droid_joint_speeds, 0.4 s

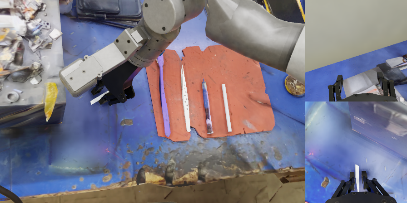R joints 67 -2 -103 -47 17 10 60, 386 110 13, -19 29 -94, 82 57 0, 15. L joints 13 27 -29 -127 -28 46 -26, 460 334 317, 93 -24 -27, -25 -97 0, 72. Camera 145 215 720, 30 -26 -92, -7 -96 26

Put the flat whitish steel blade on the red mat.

[-0.02, 0.00, 0.00, 0.02, 0.00, -0.01, -0.02, 0.96, 0.00, 0.00, 0.00, 0.00, 0.00, 0.00, 0.00, 0.00]
